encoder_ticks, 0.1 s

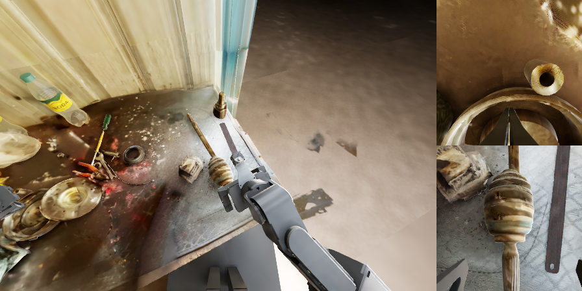R joints 11 12 45 -127 7 -17 79, 345 -30 125, 49 26 -83, 46 -89 0, 99. L joints -27 -53 22 74 69 26 -56, 294 685 48, 16 21 -96, 82 -58 1, 1. Torso joints 60. Base. Camera 218 30 572, 50 -1 -87, -1 -100 0
2169,2181,2559,600,2123,1850,2945,99,1743,1440,2302,2888,2839,2342,1412,1,60,0,0,2048

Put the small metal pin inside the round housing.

2169,2181,2559,600,2123,1850,2945,100,1752,1444,2292,2877,2839,2337,1417,0,60,0,0,2048
